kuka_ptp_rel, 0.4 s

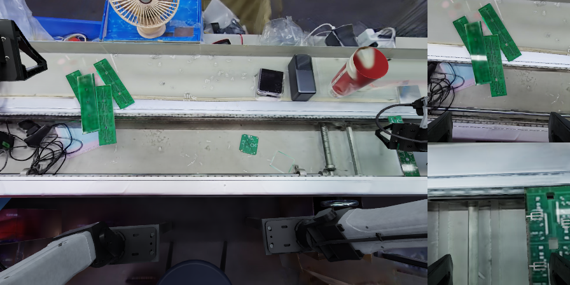R joints -61 109 63 -30 -26 -54, 247 -520 135, 49 3 -87, -5 -100 -6, 75. L joints 13 78 97 -84 6 11, 278 279 419, 45 -1 -90, 2 -100 2, 72. Camera 65 10 684, 30 -5 -95, -5 -100 3

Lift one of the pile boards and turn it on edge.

R: PTP_REL {A1 5.08, A2 -7.89, A3 -10.07, A4 4.44, A5 2.27, A6 6.26}
L: PTP_REL {A1 -0.14, A2 -0.41, A3 -3.01, A4 1.45, A5 -0.28, A6 -0.57}
L: GRIP(71.2)
